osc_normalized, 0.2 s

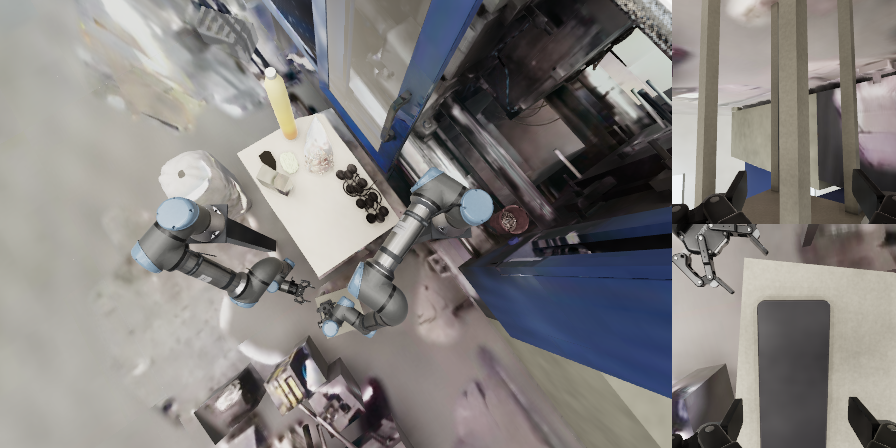R -464 9 588, 0 0 -100, 39 -92 0, 88. L -357 128 396, -33 -91 -23, 94 -34 0, 88. Camera -197 -26 2188, 17 0 -99, -2 -100 0

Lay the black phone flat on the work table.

[0.006, -0.002, -0.022, 0.000, 0.000, 0.000, -1.00, 0.000, 0.000, 0.000, 0.000, 0.000, 0.000, -1.00]
